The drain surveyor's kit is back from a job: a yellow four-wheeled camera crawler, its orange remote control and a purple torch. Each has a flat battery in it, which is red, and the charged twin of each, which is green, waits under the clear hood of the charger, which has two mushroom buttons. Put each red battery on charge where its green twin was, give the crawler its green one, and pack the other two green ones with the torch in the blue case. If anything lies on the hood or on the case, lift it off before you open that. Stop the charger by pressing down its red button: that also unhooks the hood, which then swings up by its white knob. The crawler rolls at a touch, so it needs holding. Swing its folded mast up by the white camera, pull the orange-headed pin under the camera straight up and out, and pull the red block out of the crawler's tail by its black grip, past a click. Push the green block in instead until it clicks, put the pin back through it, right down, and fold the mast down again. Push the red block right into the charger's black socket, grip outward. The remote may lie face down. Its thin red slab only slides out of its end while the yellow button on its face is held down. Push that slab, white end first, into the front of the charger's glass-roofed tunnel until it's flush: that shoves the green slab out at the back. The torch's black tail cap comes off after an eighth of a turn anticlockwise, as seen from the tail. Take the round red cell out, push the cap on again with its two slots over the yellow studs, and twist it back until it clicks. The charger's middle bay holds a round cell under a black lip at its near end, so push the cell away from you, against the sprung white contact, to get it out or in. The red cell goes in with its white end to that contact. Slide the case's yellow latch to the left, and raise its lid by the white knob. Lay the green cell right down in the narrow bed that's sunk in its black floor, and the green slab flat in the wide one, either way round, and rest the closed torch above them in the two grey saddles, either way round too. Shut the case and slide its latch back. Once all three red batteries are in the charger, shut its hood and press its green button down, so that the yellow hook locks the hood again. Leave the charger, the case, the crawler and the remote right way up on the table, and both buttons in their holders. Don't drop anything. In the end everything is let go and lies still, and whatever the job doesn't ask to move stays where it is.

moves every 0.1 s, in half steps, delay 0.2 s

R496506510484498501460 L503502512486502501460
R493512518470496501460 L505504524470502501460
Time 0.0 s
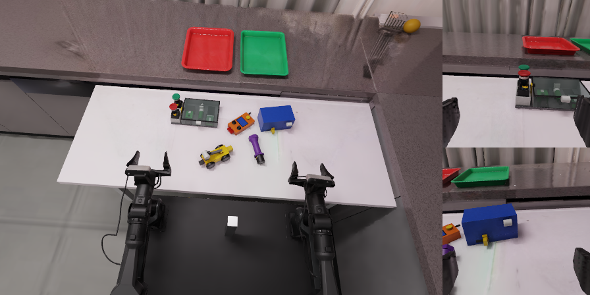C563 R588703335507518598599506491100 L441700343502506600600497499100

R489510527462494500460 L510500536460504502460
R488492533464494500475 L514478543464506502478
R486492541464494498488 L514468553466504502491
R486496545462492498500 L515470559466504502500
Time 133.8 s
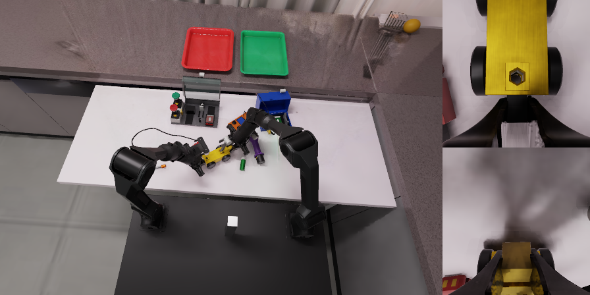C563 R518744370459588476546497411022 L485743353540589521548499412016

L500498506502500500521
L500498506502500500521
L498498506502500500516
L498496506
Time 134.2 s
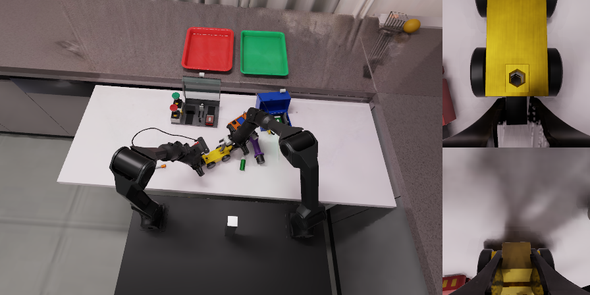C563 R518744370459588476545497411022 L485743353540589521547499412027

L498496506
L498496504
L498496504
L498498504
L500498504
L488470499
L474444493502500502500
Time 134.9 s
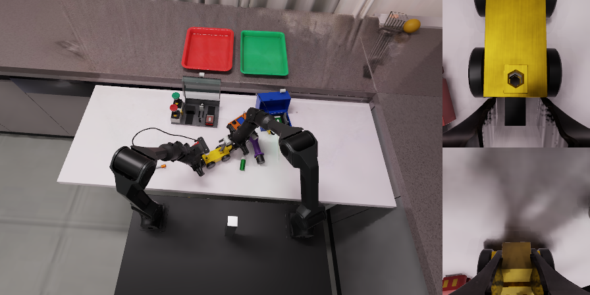C563 R518744370459588477545497411022 L485743353540589521547500412035

L455448490497502514500
L441472487489506531500
R508500504 L431500485482508541500
R508500504 L429512485480510547500
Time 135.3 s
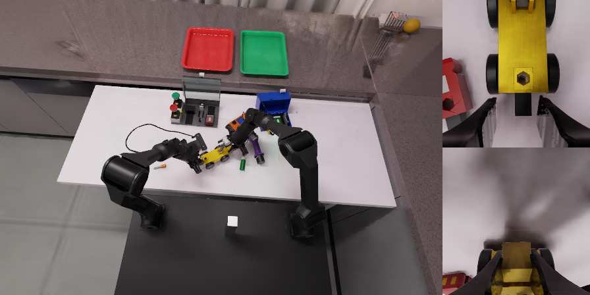C563 R517744370459588476546498411022 L482736354538590522546502411035

R508500502 L429514489482510547500
R506500502 L428518491482508547500
R506500502 L427520489480510549500
R506500502 L427520487480510549500
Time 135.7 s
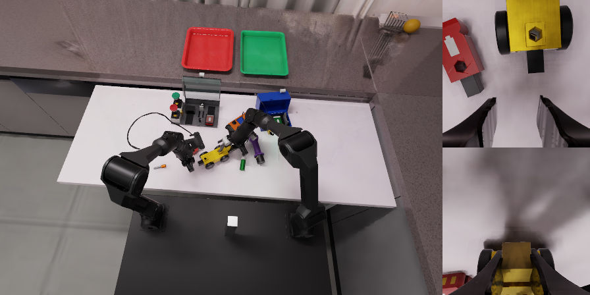C563 R516744370458588476546498411022 L472735353517598511539504408035

R504500502 L425520487480512549500
L423518486478512551500
L443514487484508537500
L447512486486508535500
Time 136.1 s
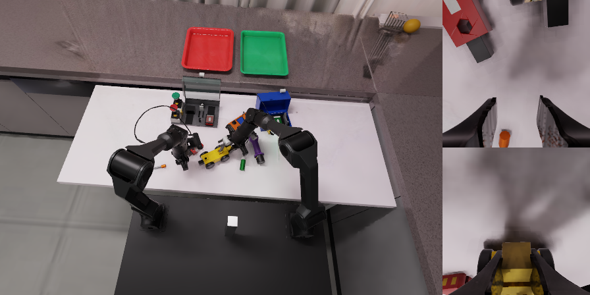C563 R517744370459588476546498411022 L463736353494600503533505406035

L447512486486508535500
L445510485486508537500
L455508484489506529500
L459506484489506527500
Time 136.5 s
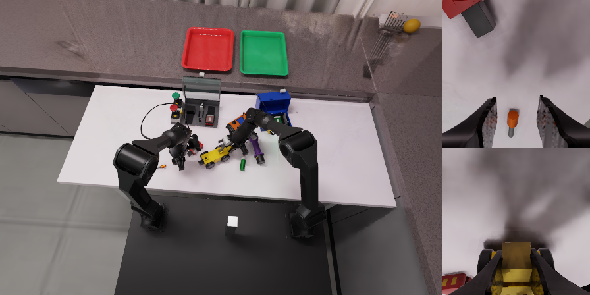C563 R517744370459588476546498411022 L457737354479598498529504404035

L459506484489506525500
L457504484487506527500
L457504484487504527500
L457504484489504527500
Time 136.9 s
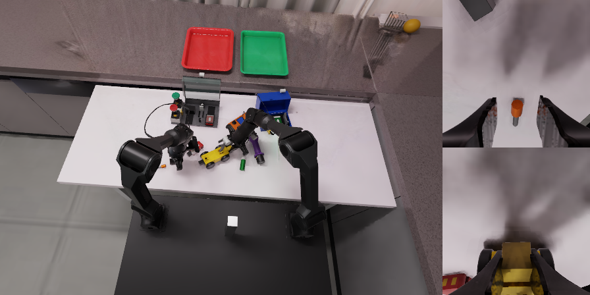C563 R517744370459588476546498411022 L453738354471596496526503403035

L457502484489506527500
L461502484489504523500
L467500484491504518500
L471498483493502516500
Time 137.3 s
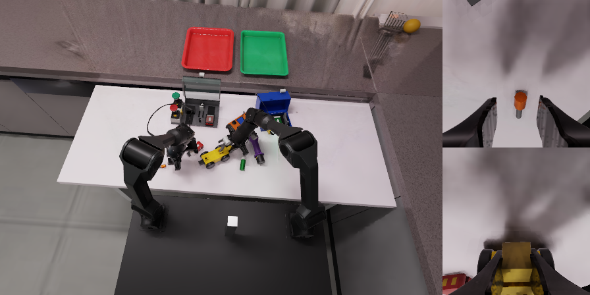C563 R517744370459588476546498411022 L451739354465593494524503403035

L473498483493502516500
L473498483493502514500
L473498483493502514500
L477500485493502512500
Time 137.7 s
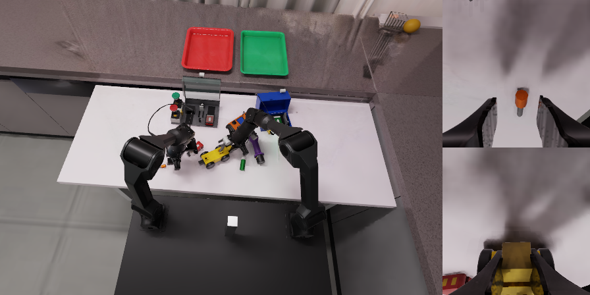C563 R517744370459588476546498411022 L450739354463593494523503403035

L483502485494500508500
L489502488496500506500
L496502492
L498500496
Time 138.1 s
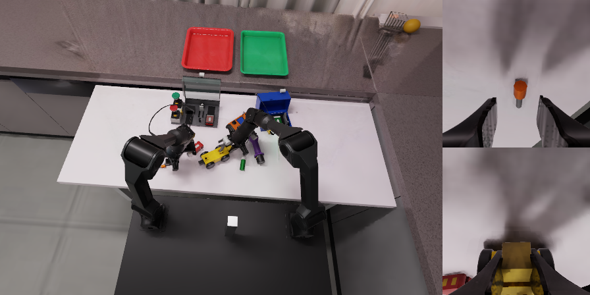C563 R517744370459588476546497411022 L448738352458591492523502403035

hold
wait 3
L492516498
L486528497
L484534497
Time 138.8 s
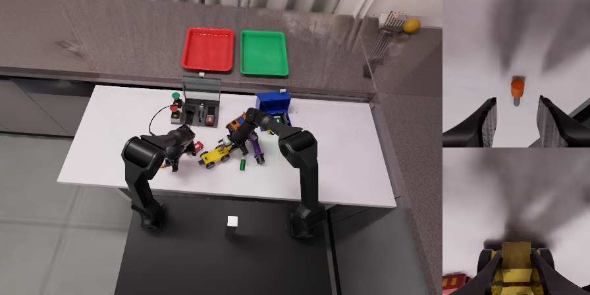C563 R517744370459588476546497411022 L447739352457590491522501403035

L488532503
L492526504502500496500
L494522504
L494518504
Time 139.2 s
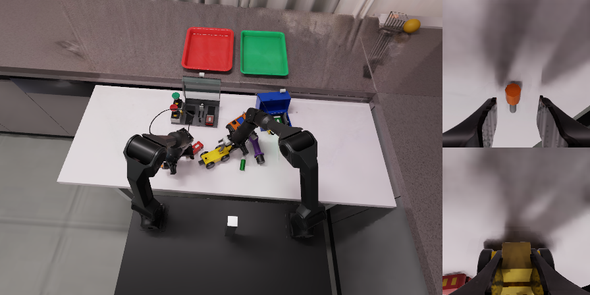C563 R517744370459588476546497411022 L444743350456589490522500402035

L494518504
L494518504
L494520504
L496516504
